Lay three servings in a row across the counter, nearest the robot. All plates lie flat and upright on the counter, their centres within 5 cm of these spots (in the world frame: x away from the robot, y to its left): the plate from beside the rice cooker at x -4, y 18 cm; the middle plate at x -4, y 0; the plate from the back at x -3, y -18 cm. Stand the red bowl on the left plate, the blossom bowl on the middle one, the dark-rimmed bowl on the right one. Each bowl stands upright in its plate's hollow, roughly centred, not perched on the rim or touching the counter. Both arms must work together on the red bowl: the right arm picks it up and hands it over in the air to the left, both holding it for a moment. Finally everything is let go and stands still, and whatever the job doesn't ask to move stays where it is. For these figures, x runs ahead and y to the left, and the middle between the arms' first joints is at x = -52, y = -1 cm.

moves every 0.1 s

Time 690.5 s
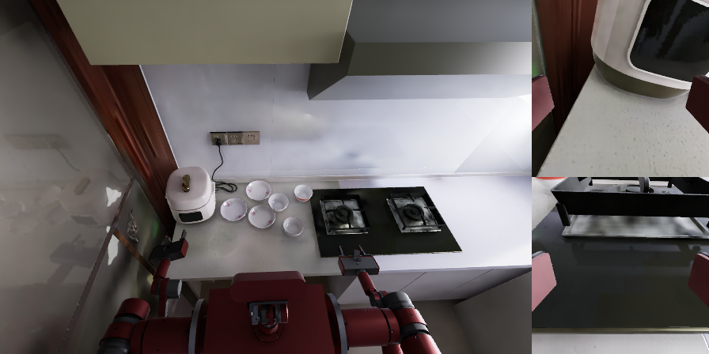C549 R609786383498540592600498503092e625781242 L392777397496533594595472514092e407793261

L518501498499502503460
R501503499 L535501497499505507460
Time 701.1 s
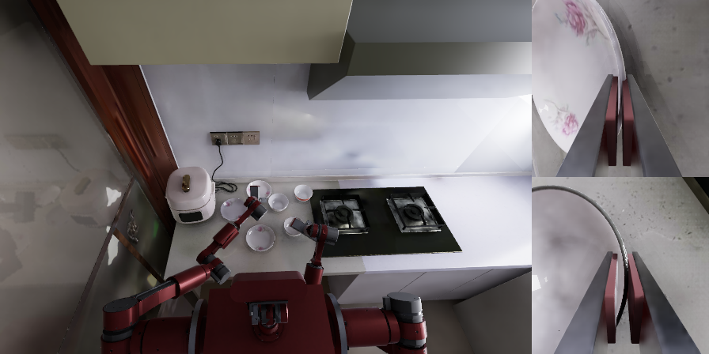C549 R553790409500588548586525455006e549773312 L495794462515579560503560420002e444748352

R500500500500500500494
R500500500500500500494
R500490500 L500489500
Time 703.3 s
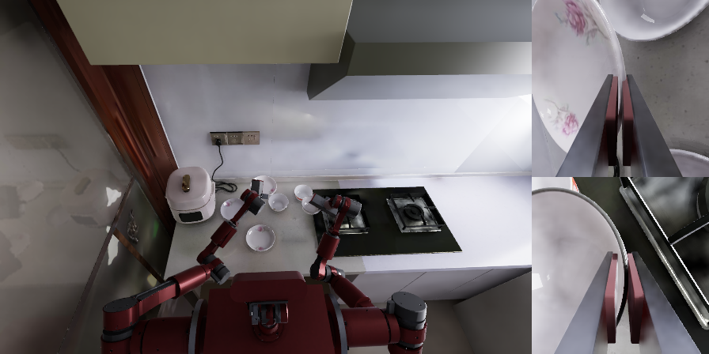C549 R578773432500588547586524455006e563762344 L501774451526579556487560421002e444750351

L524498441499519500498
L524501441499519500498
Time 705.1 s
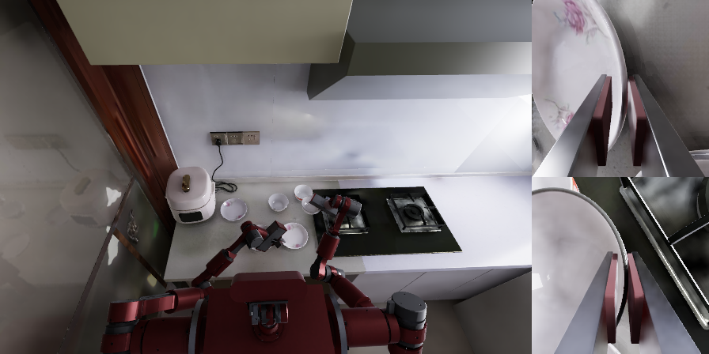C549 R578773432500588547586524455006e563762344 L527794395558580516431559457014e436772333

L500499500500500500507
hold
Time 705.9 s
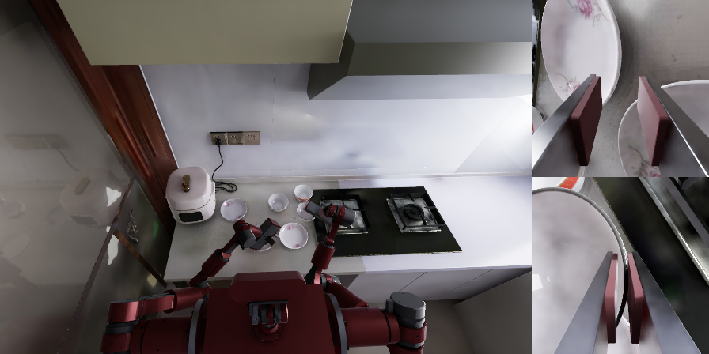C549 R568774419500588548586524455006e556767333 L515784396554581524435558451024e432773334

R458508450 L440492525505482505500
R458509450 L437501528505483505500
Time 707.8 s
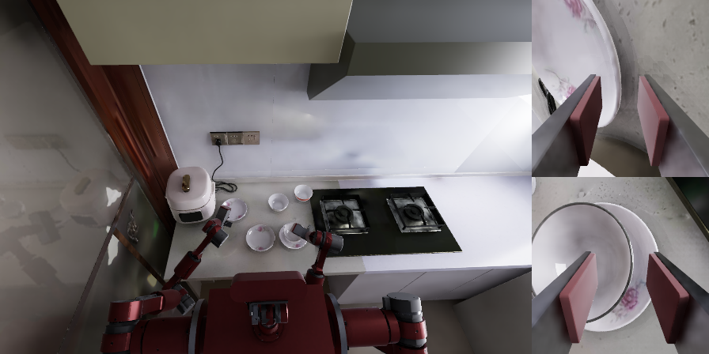C549 R551778398497586550587527459033e547773309 L451792428512579560462559429024e404779332

R488481536507493501500 L502510508501500500484
R485497552506494501500 L502508506500500500484
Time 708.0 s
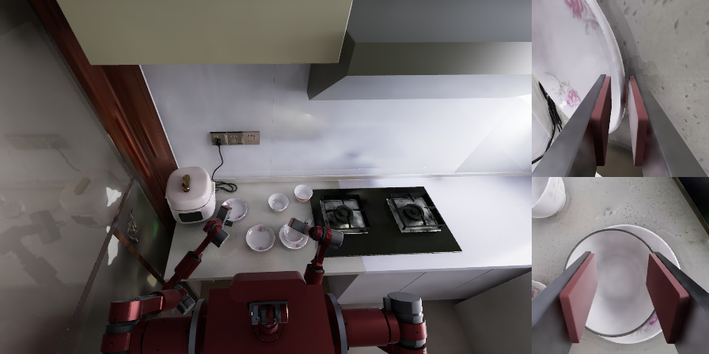C549 R548775407494583555589530465033e547771314 L451794430512579560462560430009e404779331

R485503558505494501500 L501503503500500500489
R485502559506494501500 L500501501500500500493
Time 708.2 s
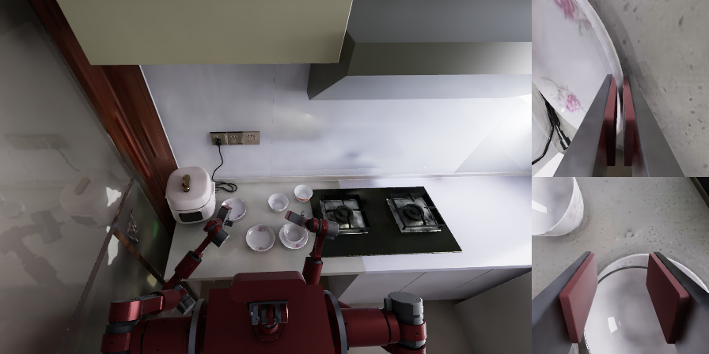C549 R544775419490581558590532470033e549770320 L451795430512579561462560430003e404779331

R486502556506495501500
R486502552505495500500
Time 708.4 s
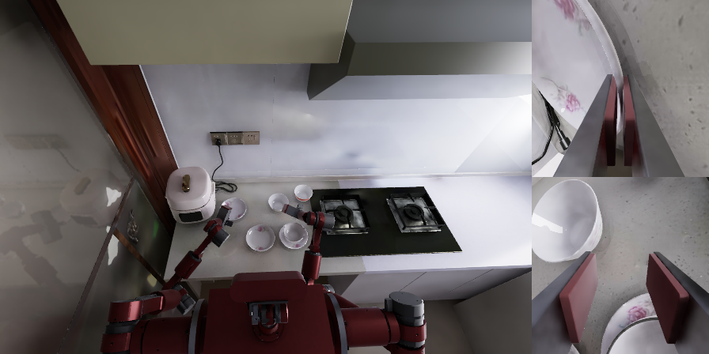C549 R540776430488579560591533475033e551768325 L451795430512579561462560430003e404779331

R489502541504496500500
R492501532503497501500
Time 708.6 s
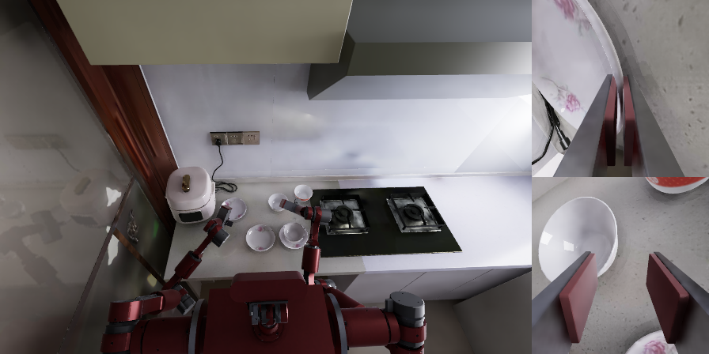C549 R538776438486577562591534478033e552767330 L451795430512579561462560430003e404779332

R496500516 L500489500
R500499504 L500478500
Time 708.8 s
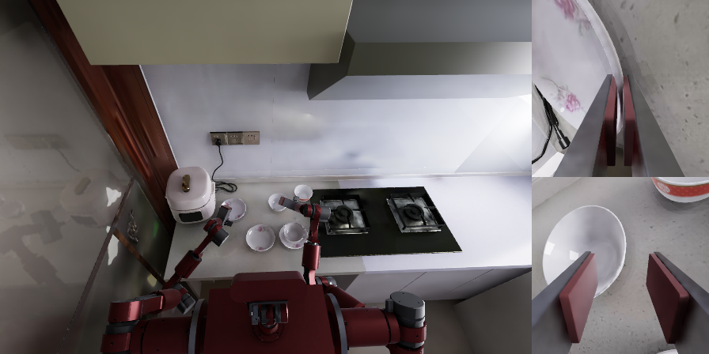C549 R537776441485577563591535480033e553766331 L451793430511580559462559429003e405778333

L500471500
L501469500
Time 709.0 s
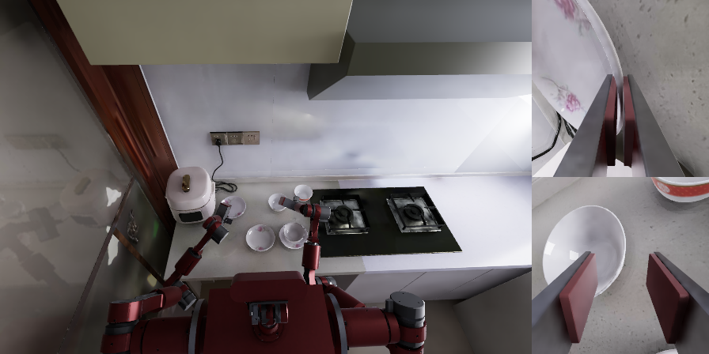C549 R537776441485577563591535480033e553766331 L451787430511580559462559429003e406776335

L501481501
L500494501
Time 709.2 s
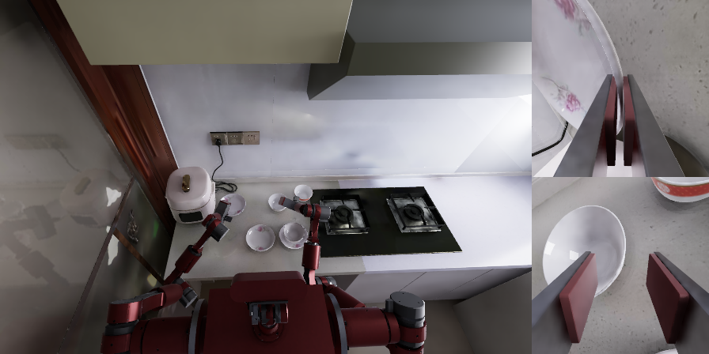C549 R537776441485577562591535480033e553766331 L451784430511579560462559429003e406775337

hold
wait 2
R499514510 L494500484500505500497
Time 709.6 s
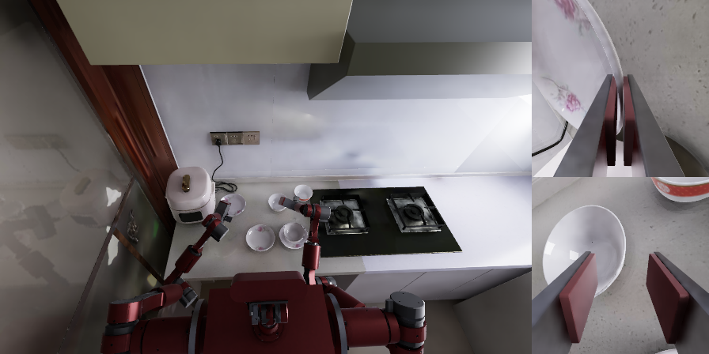C549 R537777442485576563591535480033e553766332 L451783429513579560461559430003e405775336

R498527519 L488499467500510501497
R498527519 L481501451500515502497
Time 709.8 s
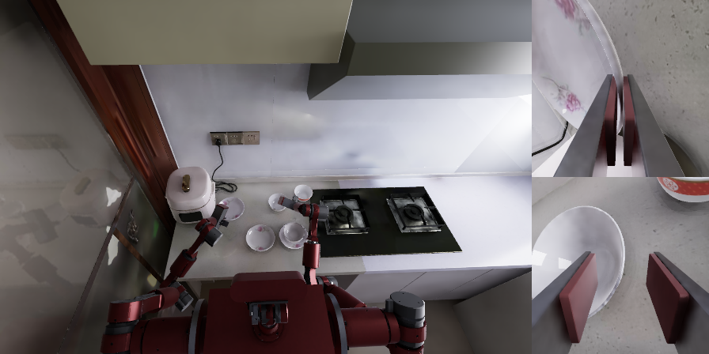C549 R537783446485576563591535480033e555766332 L448782421517579559455559434003e400778332

R498521516 L477501442500518501497
R498514512 L475502439500518501497
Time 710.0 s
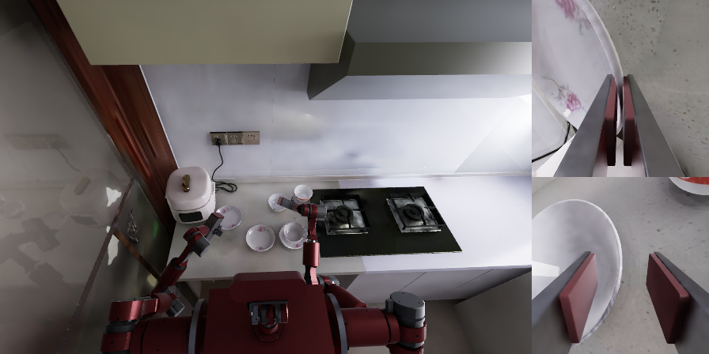C549 R536787449485576563591535479033e556767333 L443782408525579556445559441003e391781326

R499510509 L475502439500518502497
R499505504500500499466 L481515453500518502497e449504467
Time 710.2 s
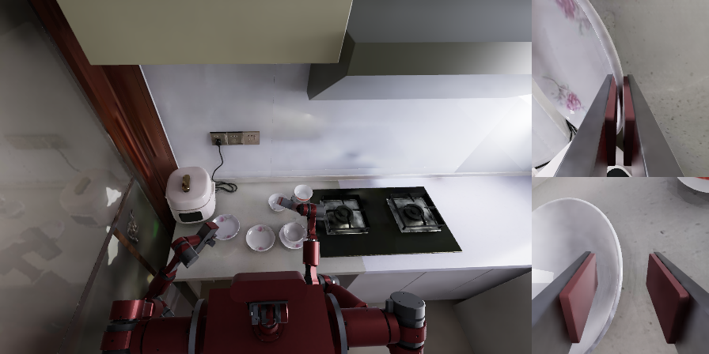C549 R536789450485577563591535479022e556766334 L439783396531579552437559449003e381783318

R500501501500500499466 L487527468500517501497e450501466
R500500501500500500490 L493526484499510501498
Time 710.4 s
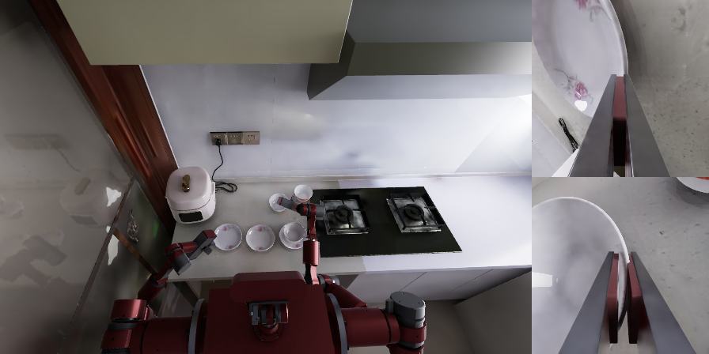C549 R536789450485577563592535479004e556766334 L438789390536580548431558456000e373783312

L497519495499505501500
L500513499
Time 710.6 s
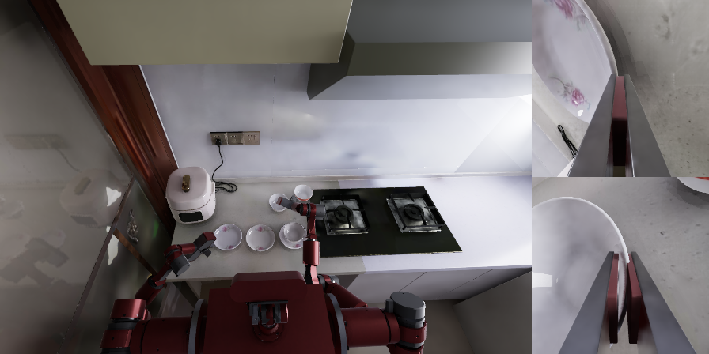C549 R536789451485577563592535479004e556766334 L438792390538580547430558459000e371783309

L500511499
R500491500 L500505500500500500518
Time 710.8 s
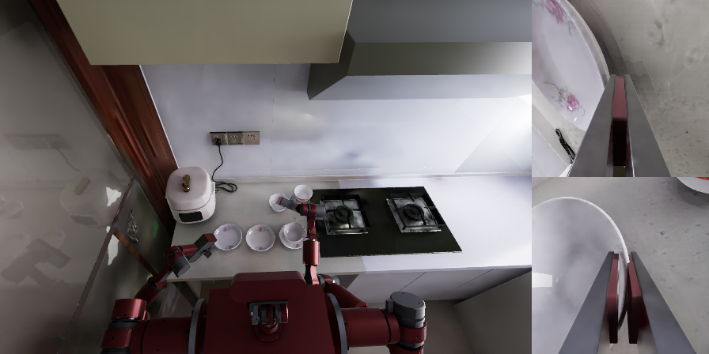C549 R536789450485577562592534479004e556766334 L438794389538580546430558459005e370783308

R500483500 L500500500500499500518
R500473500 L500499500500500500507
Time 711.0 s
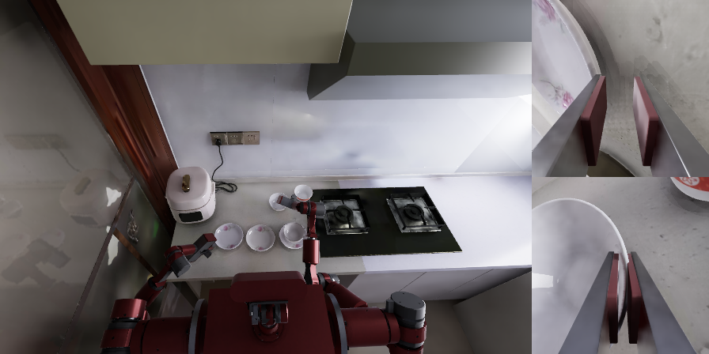C549 R536785450485577562592534479004e556765336 L438794390538580547430558459018e370784308

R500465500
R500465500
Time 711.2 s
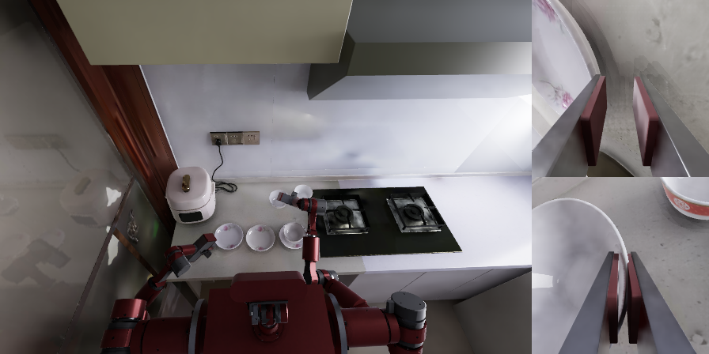C549 R536778450485577562592534479004e555762338 L438794389538580547430558458018e370784308

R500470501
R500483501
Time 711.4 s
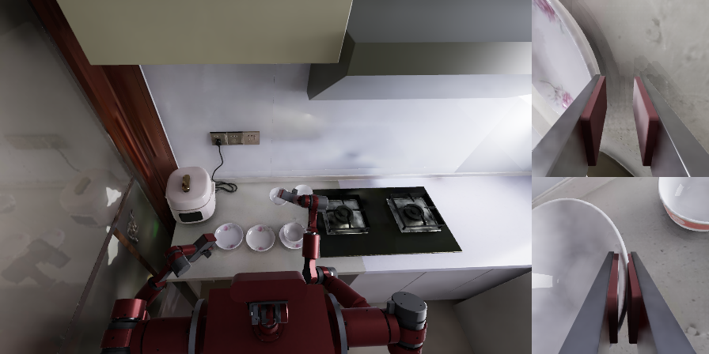C549 R536772450485577562592534479004e554760340 L438794389538580547430558458018e370783308

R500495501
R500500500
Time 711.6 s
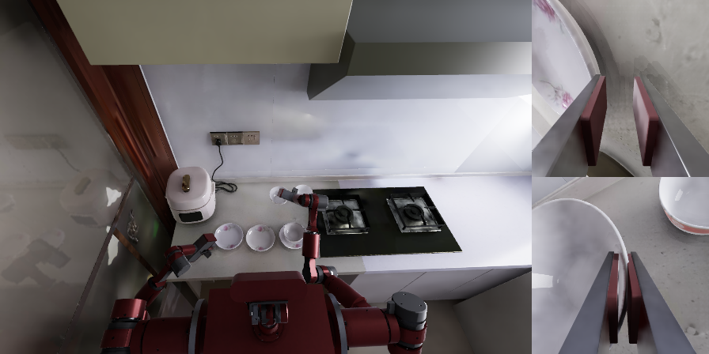C549 R536772450485577562592534480004e554760341 L438794389538580547430558458018e370783308

hold
hold
R491501485500498500496 L494489494499498499516
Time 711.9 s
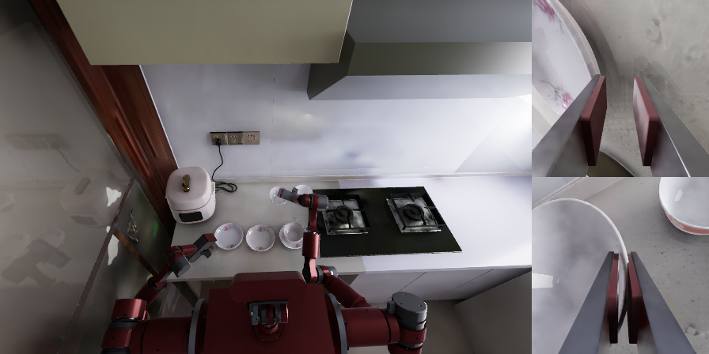C549 R535771450485577562592534480004e554760339 L437793389538580546430557458024e370783308

R482502471500496500496 L489478487498495498516
R473505456499494500496 L492477491492486492500
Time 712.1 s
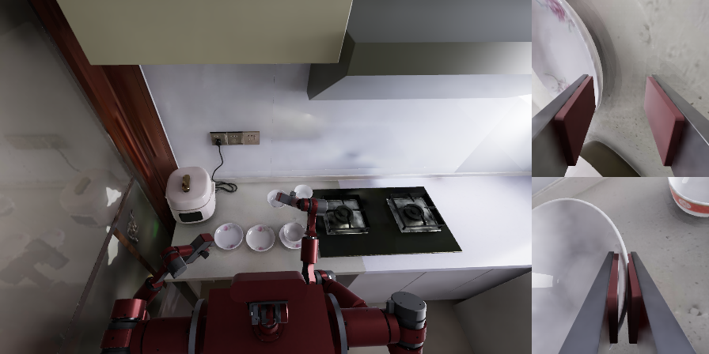C549 R531772442483577562592534483004e551763334 L435789386537580546435558452034e371783309

R469505448499493500496 L496480496487479487500
R466505444500492500496 L501480501486476486500
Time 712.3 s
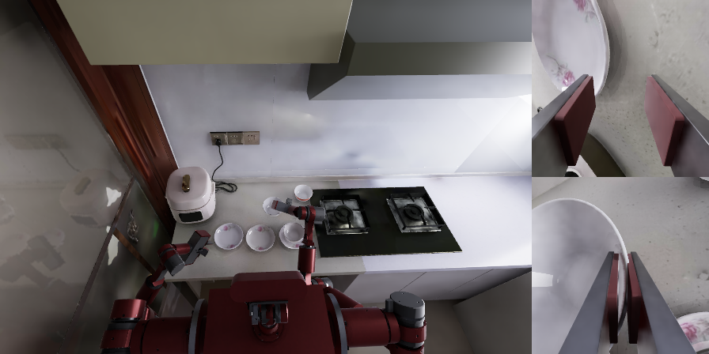C549 R525773431480577560593534488004e548766326 L434785386537581545451558435034e376784312

R466505444500492500496 L504480505485474485500
R466507444499492500496 L508481510485474485500
